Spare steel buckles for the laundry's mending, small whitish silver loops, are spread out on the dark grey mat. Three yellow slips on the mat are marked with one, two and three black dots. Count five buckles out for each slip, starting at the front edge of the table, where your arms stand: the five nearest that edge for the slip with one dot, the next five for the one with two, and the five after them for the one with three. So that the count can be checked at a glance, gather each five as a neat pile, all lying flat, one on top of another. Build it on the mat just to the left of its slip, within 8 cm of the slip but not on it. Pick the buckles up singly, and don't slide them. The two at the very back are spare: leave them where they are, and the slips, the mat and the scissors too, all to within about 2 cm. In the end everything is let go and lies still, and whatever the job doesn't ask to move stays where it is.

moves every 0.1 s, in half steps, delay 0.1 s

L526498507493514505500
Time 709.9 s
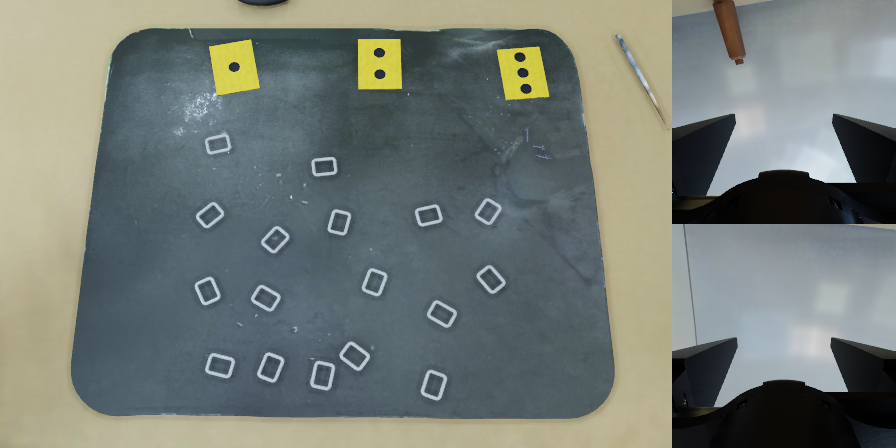C570 R588634314518497598402512518088 L405635312483500599403482483088

L554494514486528509500
L570492516483534511491
L573494515481534511491
L576496514481536511491
L576500514480536512495
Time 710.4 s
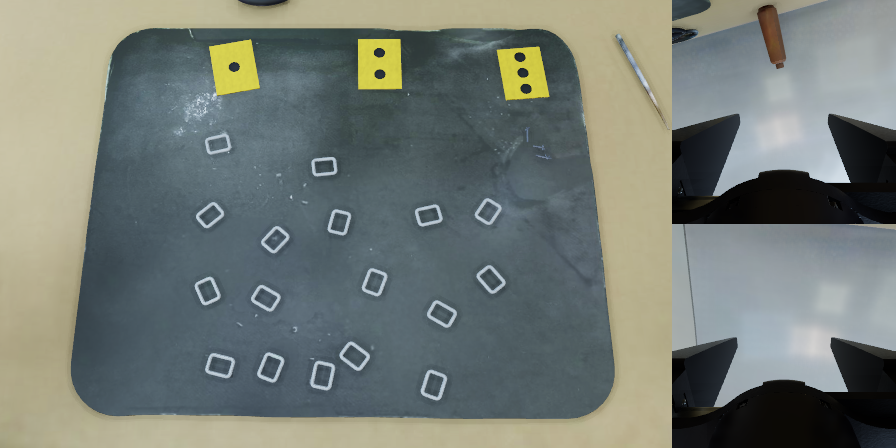C570 R588634314518497598402512518088 L419634316507513599404474510077

L577502513482536513493
L579504509483536511495
L578504506483536511493
L579506504485536512495
L578508502486534511493
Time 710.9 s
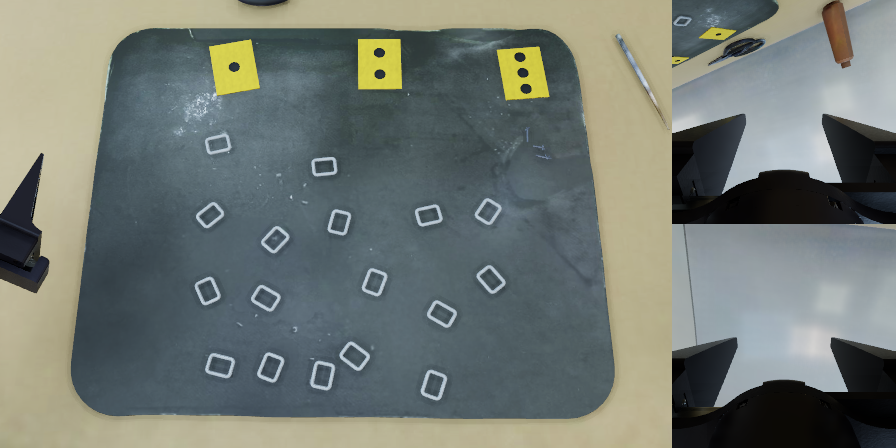C570 R588634314518497598402512518088 L435635318531526591413469538068

L577510499486534511495
L578510497486534511493
L577512495486534511495
L579516491486534511494
L575516489486532509500
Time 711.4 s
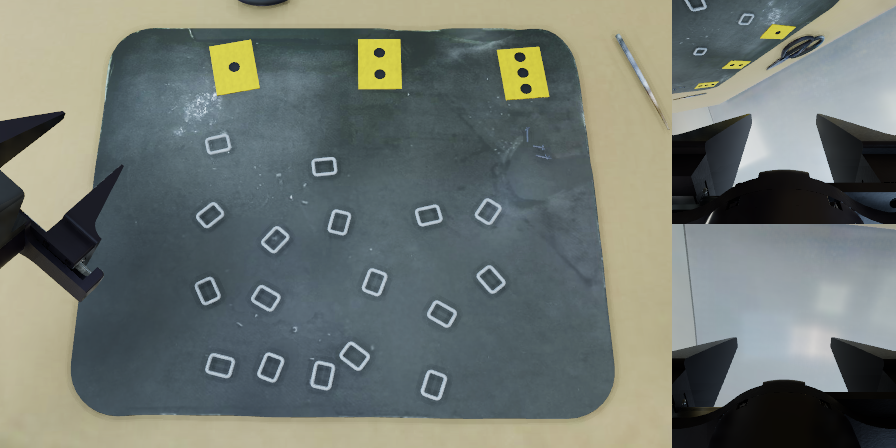C570 R588634314518497598402512518088 L453637317551539576429469564057

L574518487488532510494
L575520485488532510495
L574522482488532510494
L574524479488532510500
L571526476488532510494
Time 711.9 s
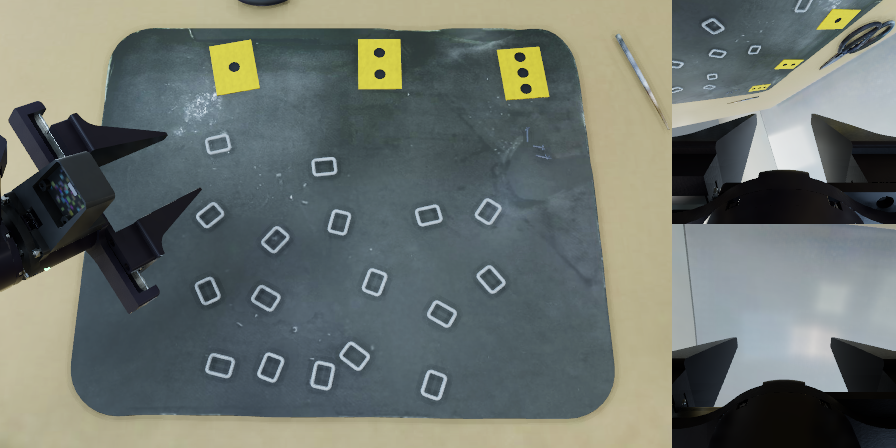C570 R588634314518497598402512518088 L470642314565550557451471582048

L570526473488530510500
L568528472489530508495
L567528469489530508500
L564530468489530508500
L563530465490530506500
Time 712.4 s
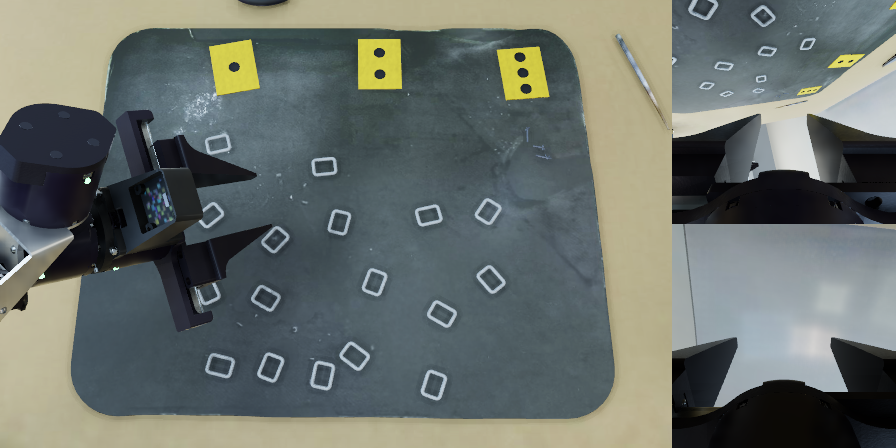C570 R588634314518497598402512518088 L487648307574559532476478595041

L562532462489528508500
L561534460489528508500
L558534458490528506500
L554536456490528506500
L552538455490528506500
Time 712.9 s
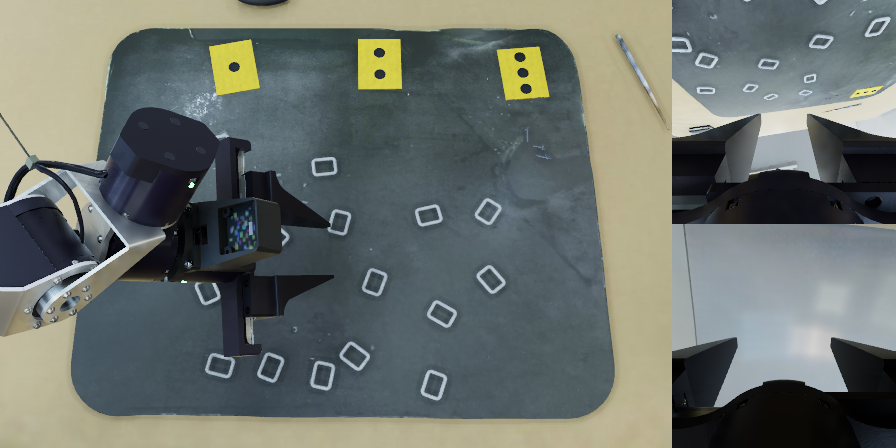C570 R588634314518497598402512518088 L499656298575565510499485599041

L553536453490528506500
L548540450490526506500
L546540450490526506500
L529526465494518504500
L525522470495514504500
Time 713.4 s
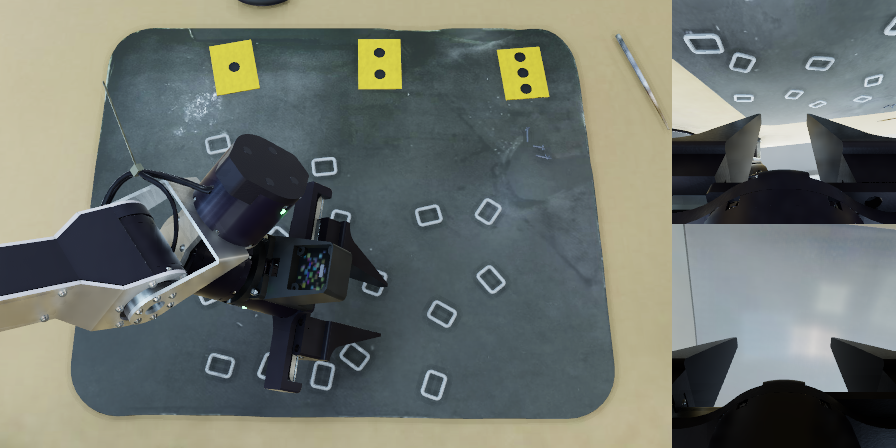C570 R588634314518497598402512518088 L509665288572569491518494598041

L526522466494516504500
L528522463495518502500
L516516477496512503500
L515510480497508501500
L515508480497508501500
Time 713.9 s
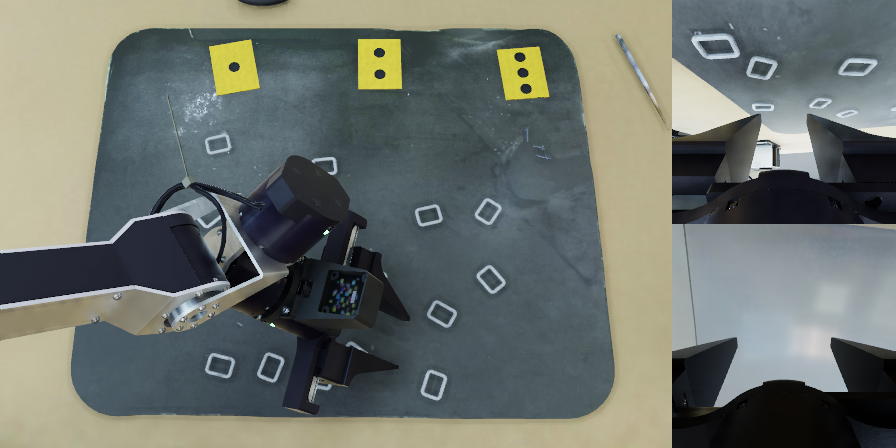C570 R588634314518497598402512518088 L513669283569570482527498596041

L514510478497510501500
L514508482498510499500
L513506484498508499500
L513506484498506499500
L511506483498508499500
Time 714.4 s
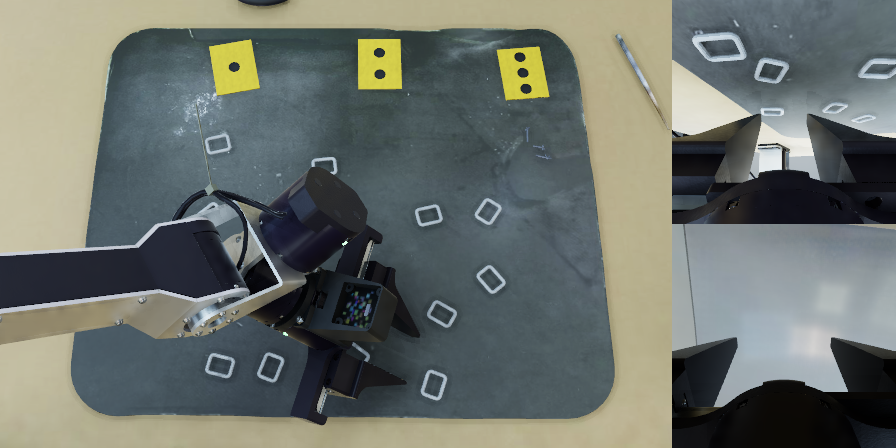C570 R588634314518497598402512518088 L515672280568570477531500595041

L511504483498508499500
L510500489
L508496493
L505496496
L505496496
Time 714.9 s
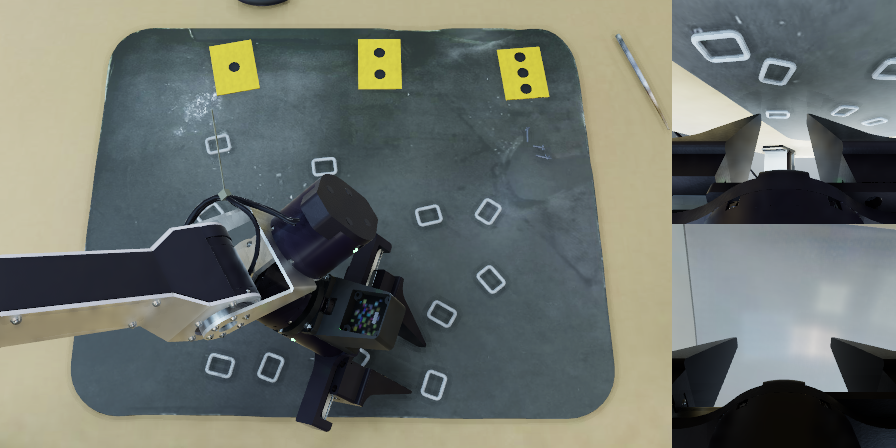C570 R588634314518497598402512518088 L516673279567570475534501594041

L505496496
L505496496
L503496495
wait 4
L507508495
L514518489502498501500
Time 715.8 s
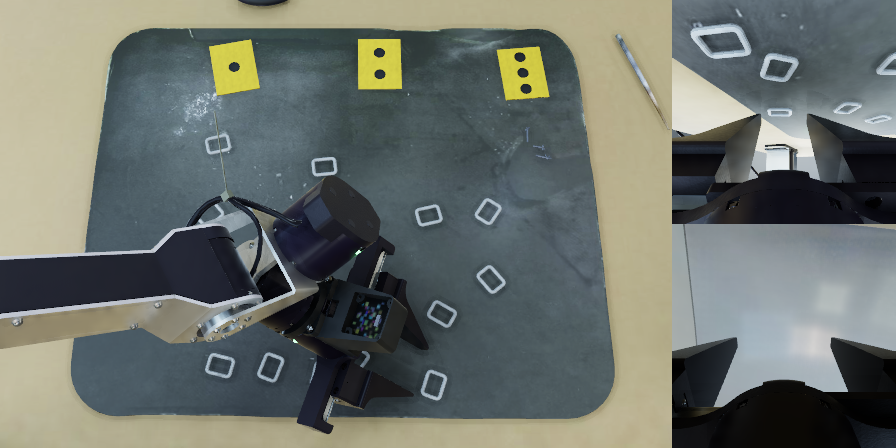C570 R588634314518497598402512518088 L517672278567570474535501594041

L517522489
L512522490
L510518494
L508514497
L505516498
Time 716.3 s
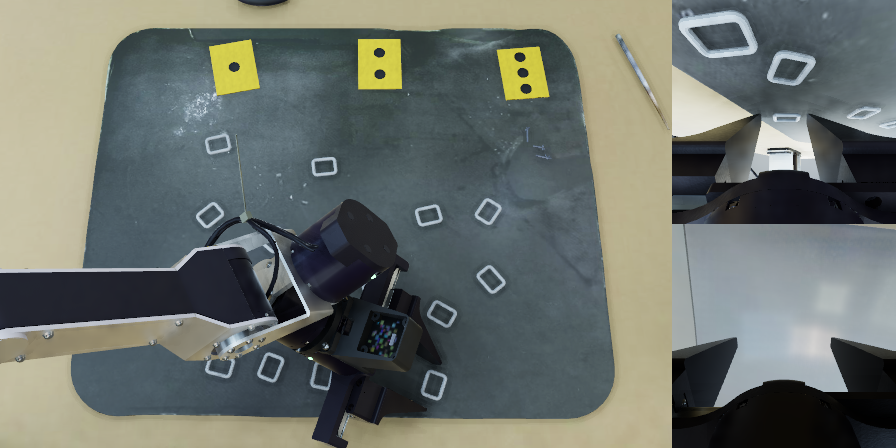C570 R588634314518497598402512518088 L520675275567569474535500594041

L504522500
L503526499
L501526498
L498524499
L500500500500500500500
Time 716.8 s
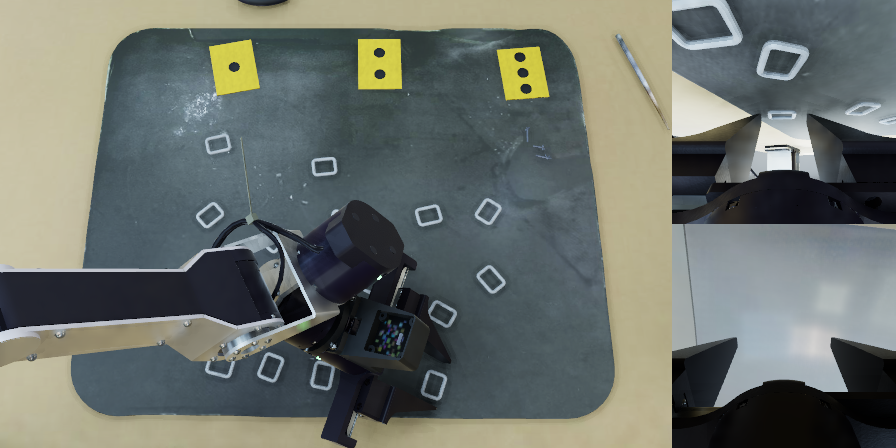C570 R588634314518497598402512518088 L522675275569568475535499594041

L500500500
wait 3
L499502502499498502477
L499502502499498502477
L500502500502500501487
L500500500500500500494
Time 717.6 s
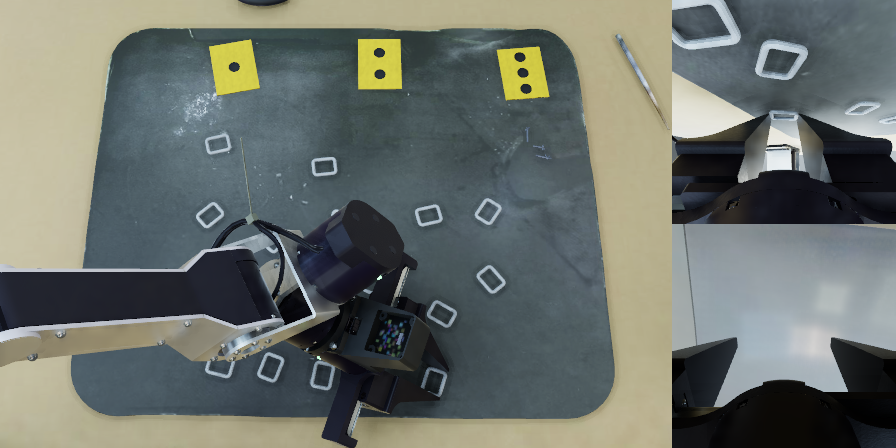C570 R588634314518497598402512518088 L522675275569568475535499594024

L502492501499500502494
L505486503500500500494
L503480499500500500504
L502474501
L504462500
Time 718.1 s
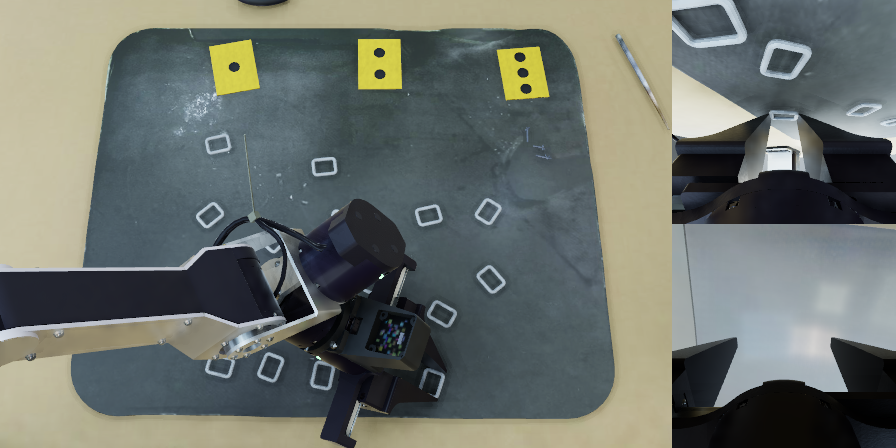C570 R588634314518497598402512518088 L521674275567569474535501594024

L505456503
L488458523501488498500
L473464544501476498500
L461472559504470497500
L455484562503470499500
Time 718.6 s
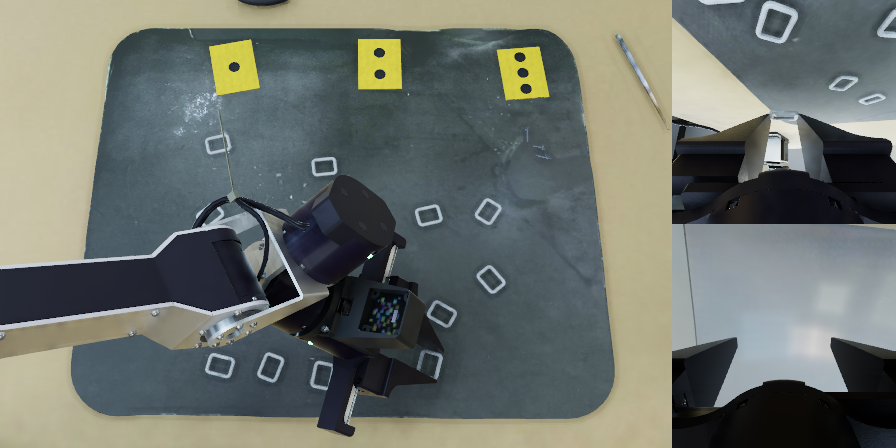C570 R588634314518497598402512518088 L518667281571569482524501597024

L453490561503472499500
L454490564503470499500
L452492563503470499500
L455492562503470499500
L455496562501470498500
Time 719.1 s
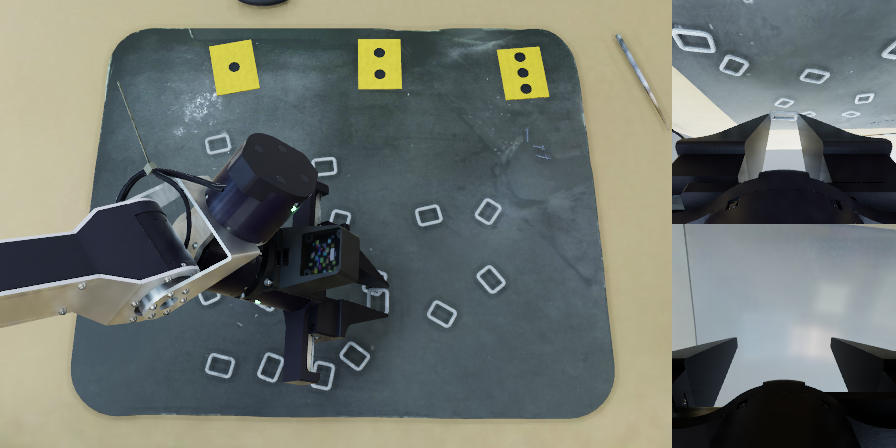C570 R588634314518497598402512518088 L508666294572569498503500600024

L455496562501470498500
L452498563502470501500
L452498563502470501500
L452498563503470499500
L452498563503468499500
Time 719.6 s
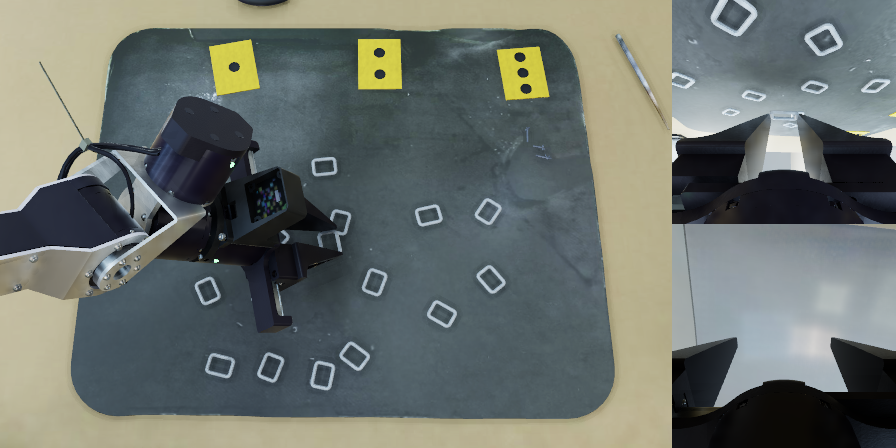C570 R588634314518497598402512518088 L498667308570570515479500598024

L451500560500468500500
L454500559501470498500
L453500561503470499500
L453502561502470501500
L451504560502470501500
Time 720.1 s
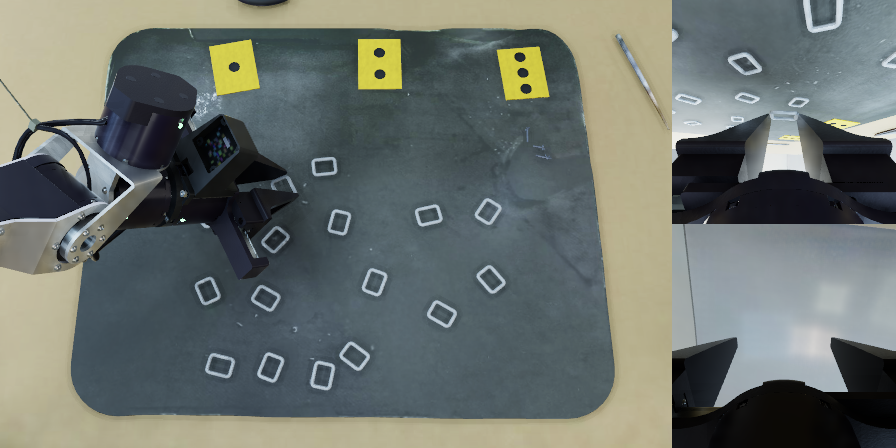C570 R588634314518497598402512518088 L486667323563569534452500588024

L452504563500470500500
L452506563500470500500
L453508561499470502500
L455506562502470501500
L455504560502472501500
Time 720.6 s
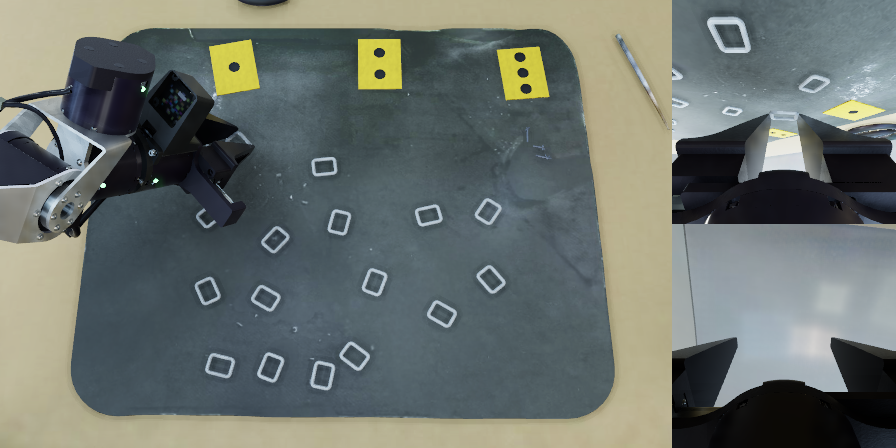C570 R588634314518497598402512518088 L474670336552570548432500573024

L470502541500482500500
L475502535500492500500
L476502533
L474504534
L479504527
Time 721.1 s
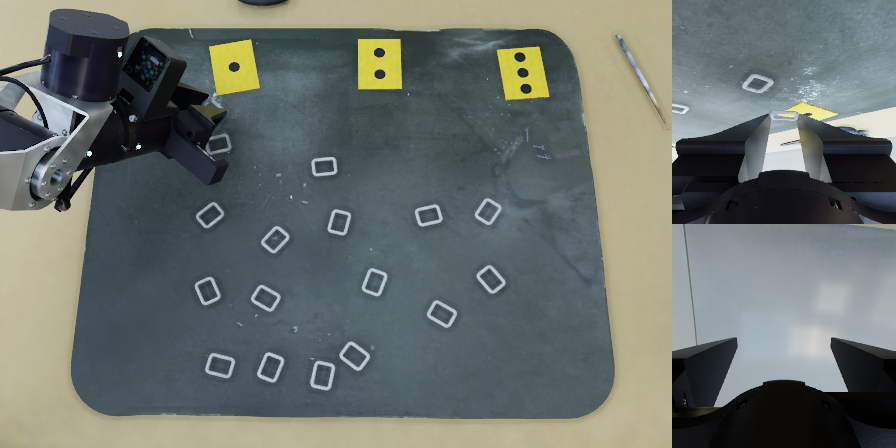C570 R588634314518497598402512518088 L468670344548570552426500568024

L484502523
L486502518
L488502514
L488502514
L490500515
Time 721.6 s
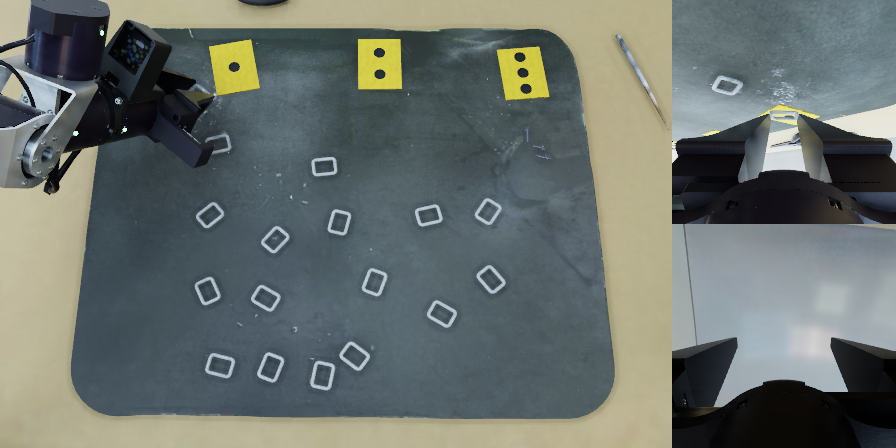C570 R588634314518497598402512518088 L465671348548570552426500567024

L490500515
L493500510
L495500504
hold
L499496502
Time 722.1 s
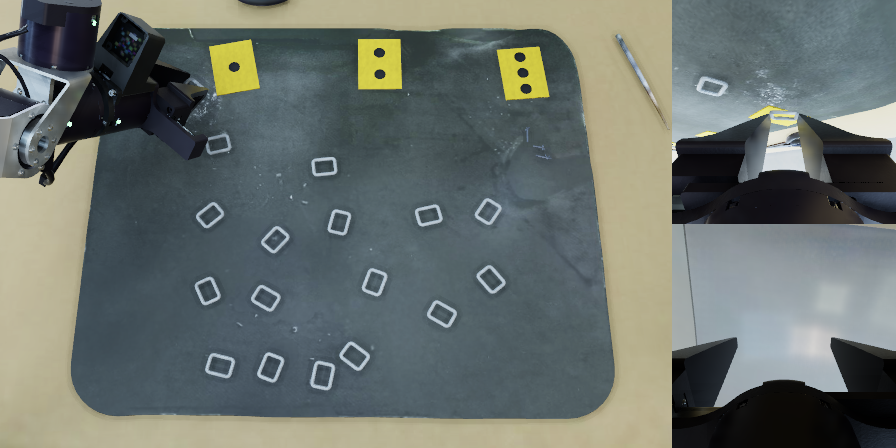C570 R588634314518497598402512518088 L464672350548570552426500567024

L499496502
hold
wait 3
L490502524
L480504548503502499500
L476512551
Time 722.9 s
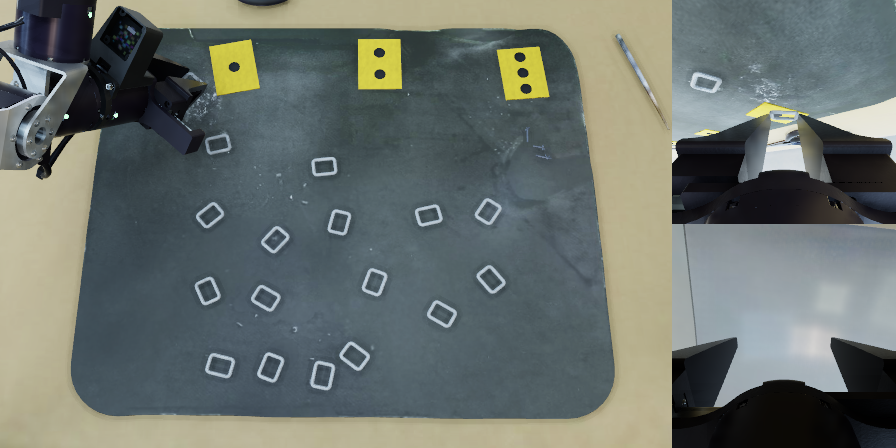C570 R588634314518497598402512518088 L462671355549569553427499569024

L480522539
L490522520498498499507
L495520509
L499512502498500499514
L500506500498500499512
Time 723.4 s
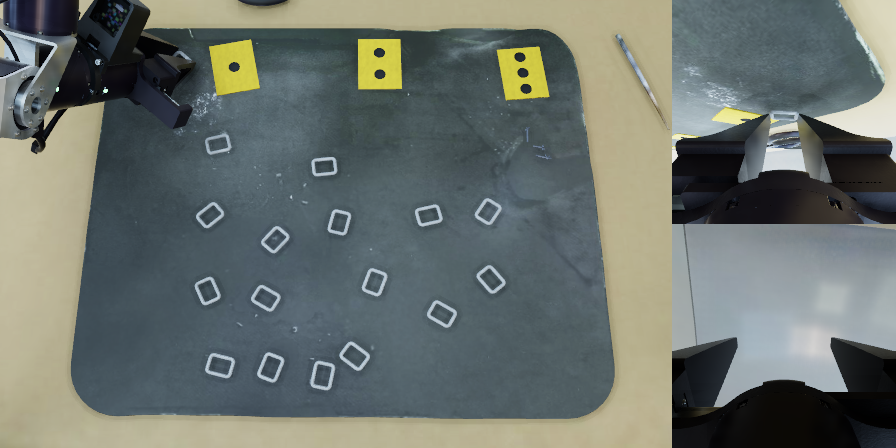C570 R588634314518497598402512518088 L460674359549570553427500568028

L500500500500500500507
hold
L500486500
L500474500
L510460480502510501500
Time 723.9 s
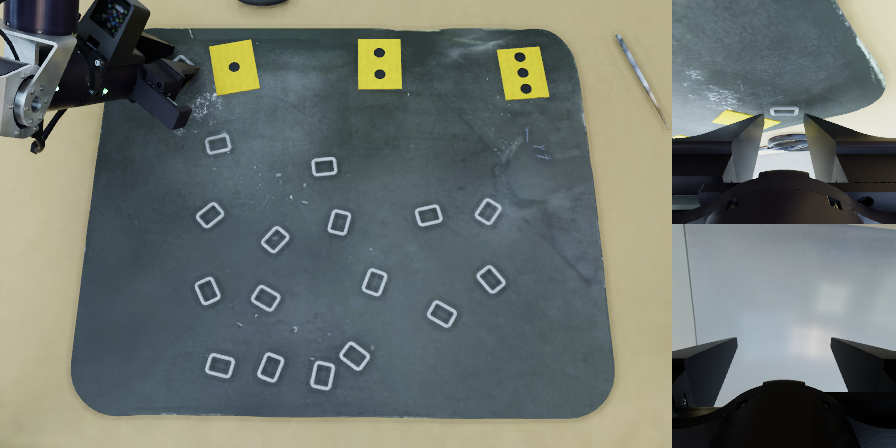C570 R588634314518497598402512518088 L459674359549570552427501568035

L518452460503522499500
L524460445503526499500
L528472438503524499500
L530486428500526500500
L529492425500528500500
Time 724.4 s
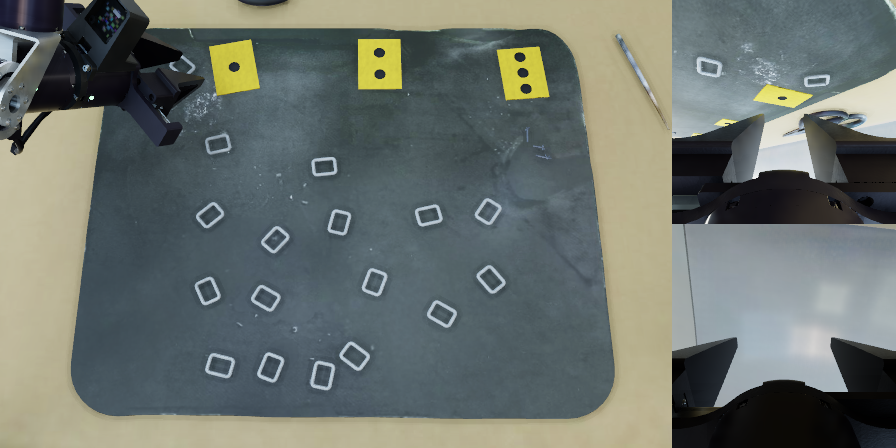C570 R588634314518497598402512518088 L465665348559569542442499582035

L529494427500526500500
L527496426497526501500
L529498427498526499500
L528500429500526500500
L529502427500528500500
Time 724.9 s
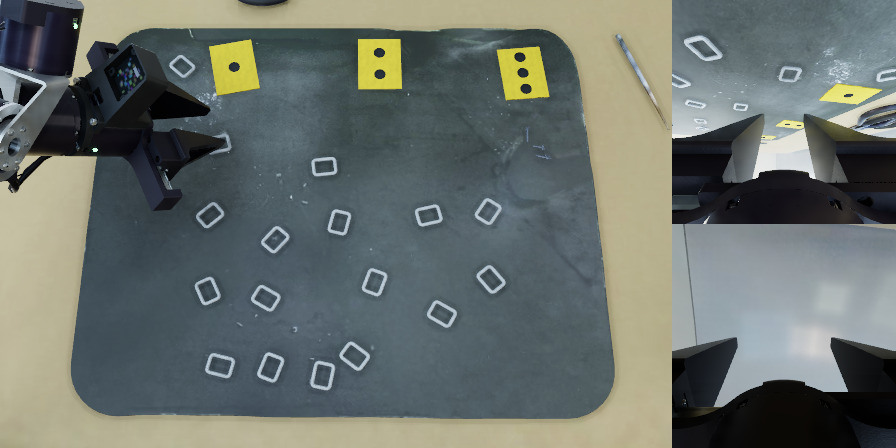C570 R588634314518497598402512518088 L471665331567569527462500593035

L529502425500528500500
L527504426500526500500
L527504426499526502500
L527506426499528502500
L529506425500528500500
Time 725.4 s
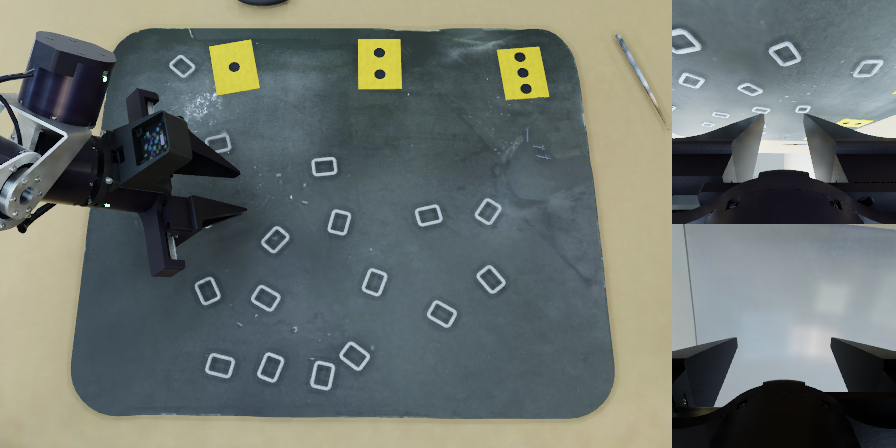C570 R588634314518497598402512518088 L477665316571570513482499598035

L527508426500528500500
L528508424499528502500
L527510426497526501500
L528510424498528499500
L525512425500528500500
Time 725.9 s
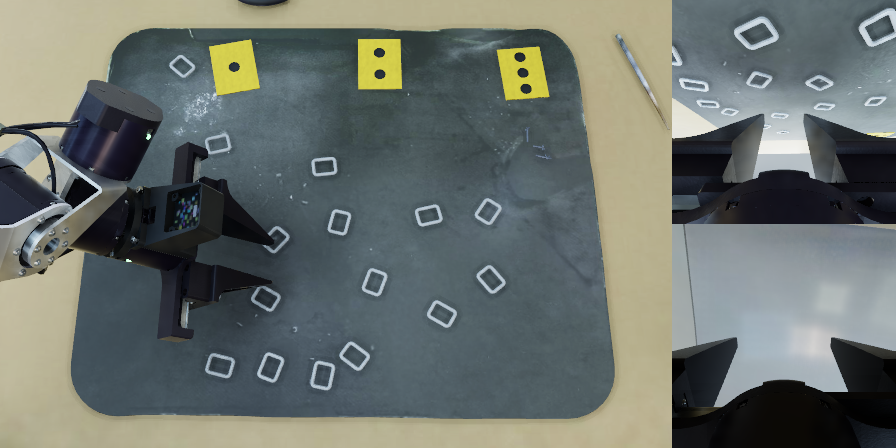C570 R588634314518497598402512518088 L485667298572570494508500600035

L525512430500526500500
L517506455500518500500
L513508462500508500500
L513510462
L511510461
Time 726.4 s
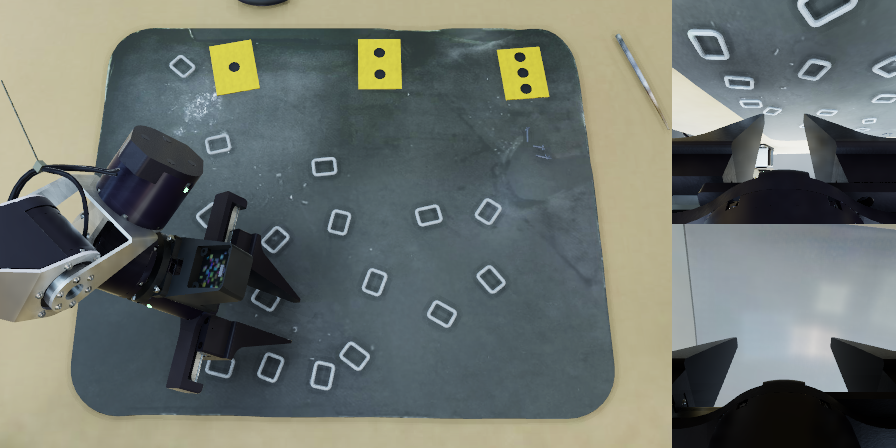C570 R588634314518497598402512518088 L490669286571569485520501598035

L509508469
L507506477
L506506480
L504506484
L504506484
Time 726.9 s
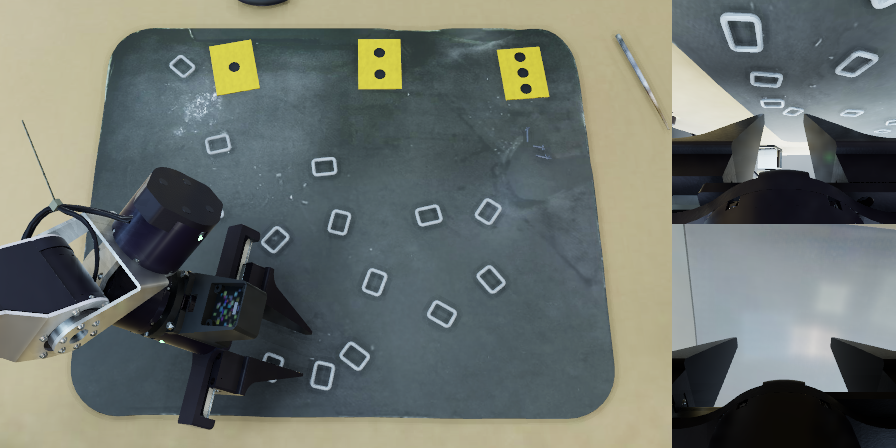C570 R588634314518497598402512518088 L492670281571569485521500598035

L504506484
L504504484
L503504490
L500502496
hold
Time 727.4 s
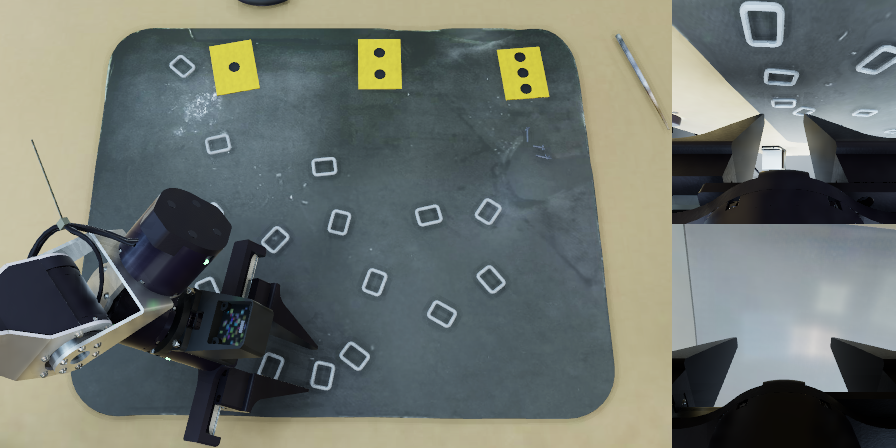C570 R588634314518497598402512518088 L493671278571569485521500598035

hold
hold
L508514497
L519526498
L515532497
L505532496
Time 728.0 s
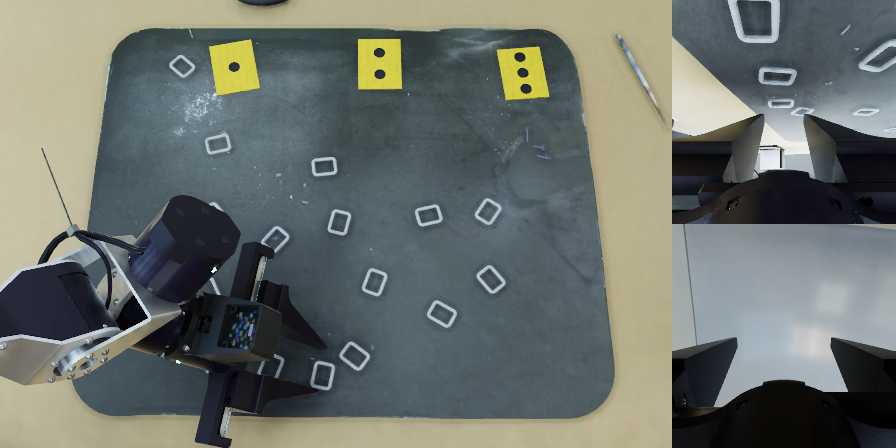C570 R588634314518497598402512518088 L495673278572568486521499598035

L499520497498500504482
L498510499498500504482
L498504499499500502490
L498502499499500502494
L500490500499500502494
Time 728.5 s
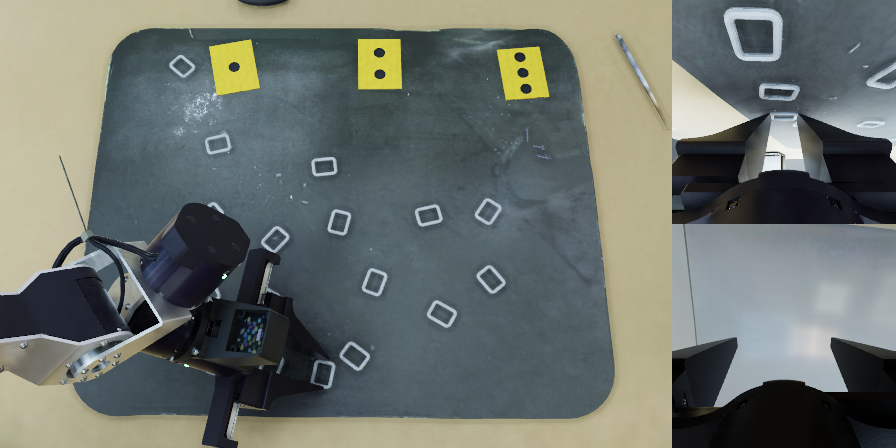C570 R588634314518497598402512518088 L496675278571569485521500598024

L498476499499500502495
L491462518502488501505
L486452540504476497500
L481456560505470496500
L476468569502470496500
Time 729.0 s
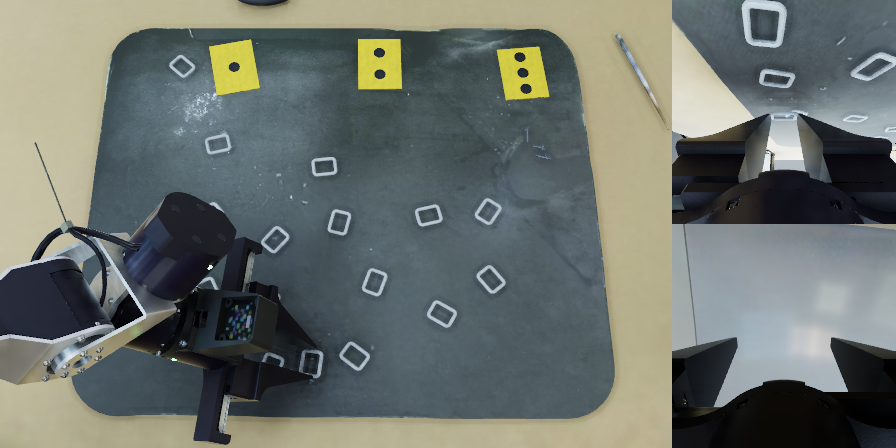C570 R588634314518497598402512518088 L492669283571571493509501600024

L472478571501470498500
L470484572503468499500
L470488572503468499500
L471492570501470498500
L470494572501470498500
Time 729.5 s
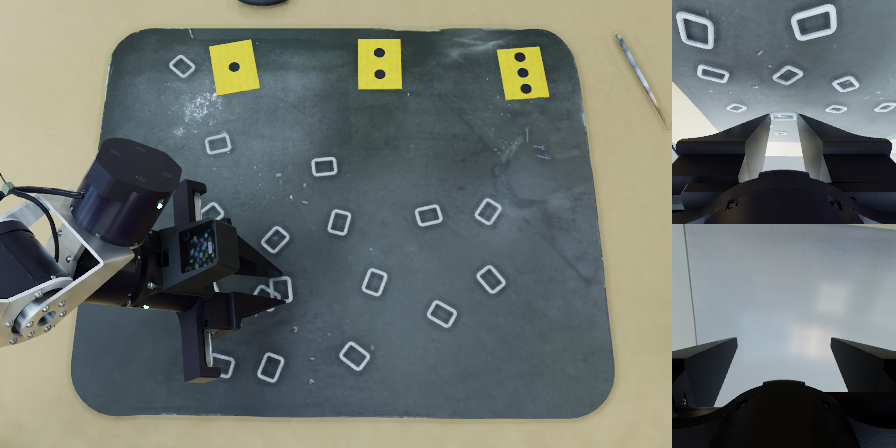C570 R588634314518497598402512518088 L485667299570571511483501599024

L470496572503468499500
L470498572500468500500
L471500570500470500500
L470502572503470499500
L468504571501470498500
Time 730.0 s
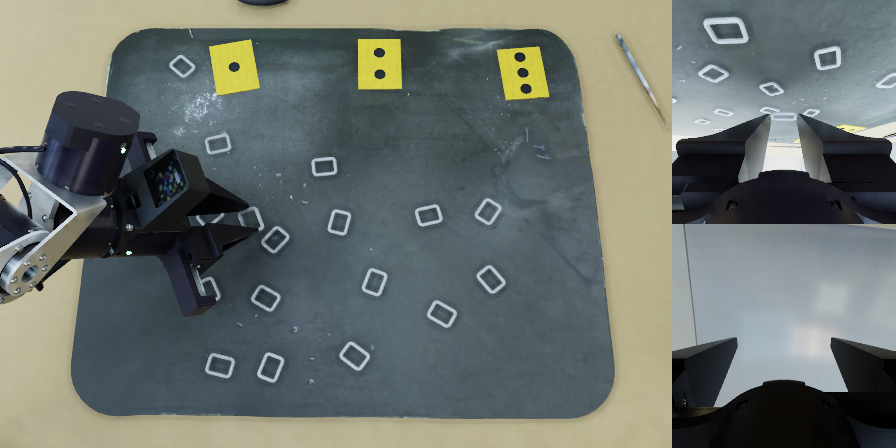C570 R588634314518497598402512518088 L478666313566570528461500592024

L468506571500470500500
L468506571500468500500
L469506569500470500500
L469508569500470500500
L468510571500470500500
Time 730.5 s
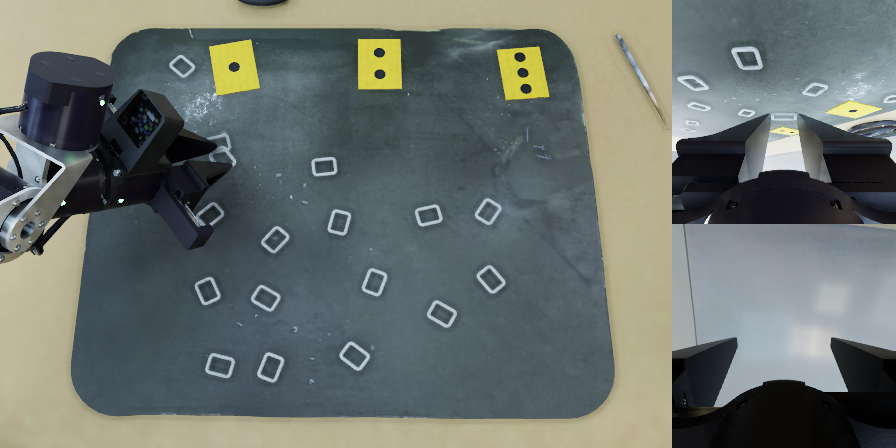C570 R588634314518497598402512518088 L471667329557570544439500579024

L471510566500472500500
L482508545500482500500
L485508537500492500500
L483508536
L483506538
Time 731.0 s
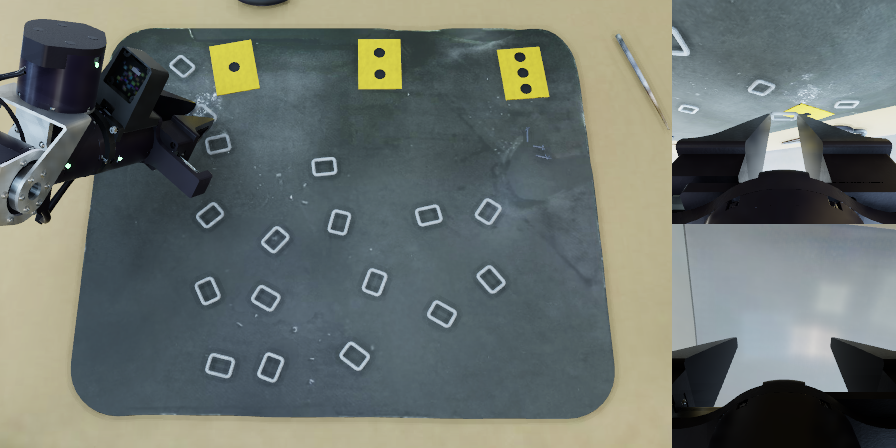C570 R588634314518497598402512518088 L465669341549570552427500568024

L486506531
L490504524
L493504519
L494504517
L494504517
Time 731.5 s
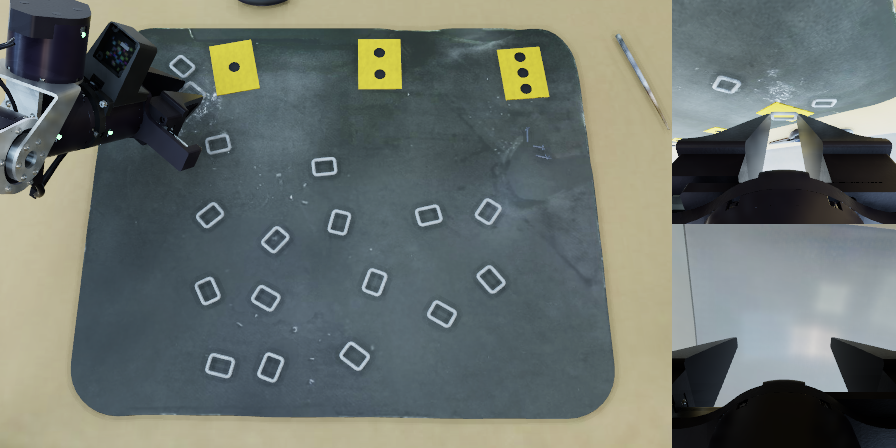C570 R588634314518497598402512518088 L463670347548570553426500567024

L494504517
L494504515
L495504509
L498502504
hold
